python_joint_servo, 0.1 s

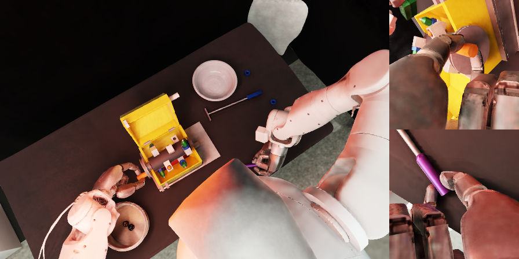R joints 108 -59 -72 110 106 -42 -30, 169 -229 9, 30 57 -77, 86 -51 -4, 12, tips -47 -83 193, -46 -102 194, -28 -77 96, -8 -81 89, 10 -88 81. L joints 58 -70 18 112 -70 18 -16, 371 125 131, -30 -57 -76, 93 0 -37, 16, tips -49 81 192, -48 104 192, -29 79 95, -10 81 92, 9 87 81. Camera 188 45 1038, 22 -17 -96, -61 -79 0
right.servo_j([1.878, -1.037, -1.259, 1.921, 1.851, -0.740, -0.528])
right.gripper.move(0.012)
right.move_thumb(-0.047, -0.083, 0.193)
right.move_index(-0.046, -0.102, 0.194)
right.move_middle(-0.028, -0.077, 0.096)
right.move_ring(-0.008, -0.081, 0.089)
right.move_little(0.010, -0.088, 0.081)
left.servo_j([1.008, -1.218, 0.322, 1.955, -1.230, 0.320, -0.276])
left.gripper.move(0.016)
left.move_thumb(-0.049, 0.081, 0.192)
left.move_index(-0.048, 0.104, 0.192)
left.move_middle(-0.029, 0.079, 0.095)
left.move_ring(-0.010, 0.081, 0.092)
left.move_little(0.009, 0.087, 0.081)

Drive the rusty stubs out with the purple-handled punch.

right.servo_j([1.905, -1.051, -1.270, 1.936, 1.846, -0.755, -0.529])
right.gripper.move(0.000)
left.gripper.move(0.000)
